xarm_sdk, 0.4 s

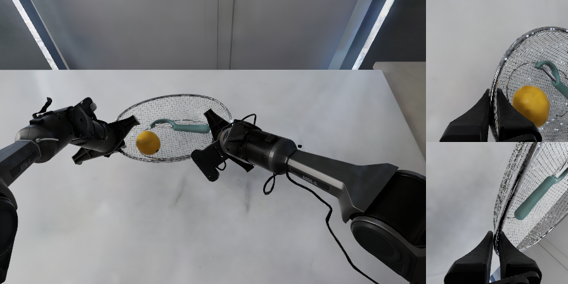R 404 11 110, 58 13 -81, 60 60 52, 8. L 386 269 113, 42 -11 -90, 48 -82 32, 8. Camera -22 32 714, 57 1 -82, 1 -100 0
right.set_servo_cartesian([404.2, 11.4, 109.9, 147.1, 15.7, 125.0])
right.set_gripper_position(71)
left.set_servo_cartesian([385.8, 269.5, 112.8, 160.7, -17.0, 35.9])
left.set_gripper_position(69)

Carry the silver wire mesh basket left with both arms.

right.set_servo_cartesian([397.9, 78.9, 121.1, 145.7, 16.4, 135.7])
right.set_gripper_position(3)
left.set_servo_cartesian([342.3, 331.6, 116.9, 160.5, -18.2, 46.4])
left.set_gripper_position(0)
